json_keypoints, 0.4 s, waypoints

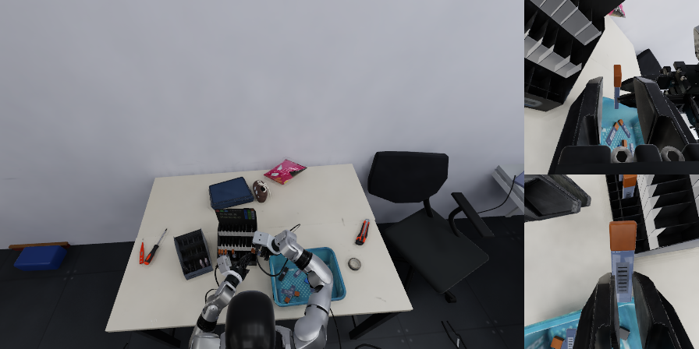R 320 -30 141, 11 56 -82, 97 -25 -3, 15. L 301 30 165, 85 -47 -23, -11 -58 81, 25. Camera -92 -32 1077, 67 -2 -75, -7 -100 -3
{"right": {"points": [306.1, -96.9, 240.0, 303.1, -25.7, 141.8, 336.8, -34.4, 140.7]}, "left": {"points": [198.7, 86.8, 192.2, 298.7, 17.3, 183.0, 303.5, 43.6, 146.8]}}

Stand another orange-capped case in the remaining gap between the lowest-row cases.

{"right": {"points": [305.6, -95.0, 244.4, 309.9, -24.4, 146.9, 329.3, -29.2, 146.4]}, "left": {"points": [196.1, 82.9, 192.4, 294.8, 11.4, 183.5, 300.1, 38.2, 146.3]}}
